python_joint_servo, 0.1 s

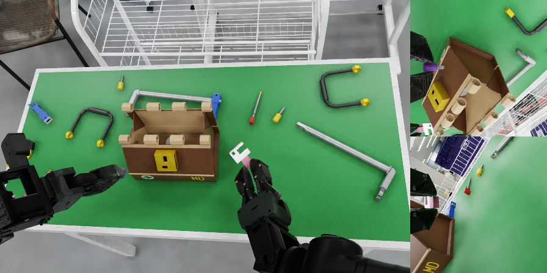R joints -64 -66 111 -133 127 -17 51, 432 -137 139, 85 28 -45, -48 75 -45, 17. L joints 5 65 -19 -137 134 8 53, 389 135 173, 49 -44 -76, 31 -72 62, 13. Camera 157 -198 915, 40 19 -90, 10 -98 -16
right.servo_j([-1.113, -1.159, 1.938, -2.328, 2.212, -0.288, 0.899])
right.gripper.move(0.017)
left.servo_j([0.084, 1.127, -0.330, -2.393, 2.334, 0.135, 0.919])
left.gripper.move(0.013)

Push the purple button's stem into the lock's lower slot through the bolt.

right.servo_j([-1.135, -1.194, 1.990, -2.331, 2.390, -0.307, 0.794])
right.gripper.move(0.000)
left.servo_j([0.218, 1.123, -0.269, -2.404, 2.372, 0.066, 0.784])
left.gripper.move(0.000)
